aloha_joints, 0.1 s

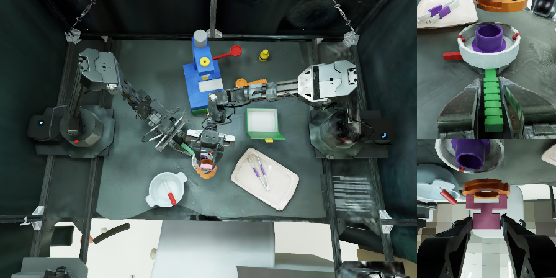R joints -5 28 -2 -120 -72 69, -142 18 123, -82 12 -56, -14 -99 0, 38. L joints 15 32 54 54 -73 -3, -74 80 19, -61 -76 -24, -78 63 -1, 16. Camera -300 20 983, 27 -1 -96, 1 -100 1
[0.261, 0.552, 0.936, 0.943, -1.280, -0.053, 0.24, -0.088, 0.485, -0.039, -2.098, -1.263, 1.209, 0.58]

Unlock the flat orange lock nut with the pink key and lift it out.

[0.252, 0.550, 0.942, 0.934, -1.281, -0.050, 0.00, -0.017, 0.417, 0.152, -1.992, -1.074, 1.177, 0.00]
